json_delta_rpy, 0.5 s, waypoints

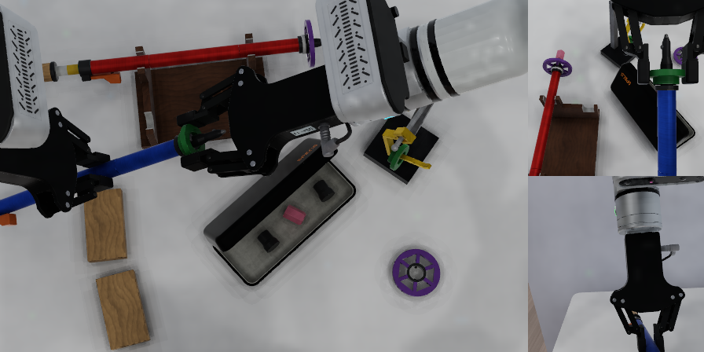R 369 43 249, 1 87 -49, 100 -4 -6, 30. L 369 137 203, 0 -50 -87, -100 0 0, 15. Camera 152 22 924, 25 -4 -97, -16 -99 0

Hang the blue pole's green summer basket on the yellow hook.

{"right": {"position": {"x": -0.6, "y": -2.1, "z": 0.6}, "rotation": {"roll": -21.2, "pitch": -49.7, "yaw": 42.3}, "grip": 0.33}, "left": {"position": {"x": -0.2, "y": -0.1, "z": 0.0}, "grip": 0.00}}
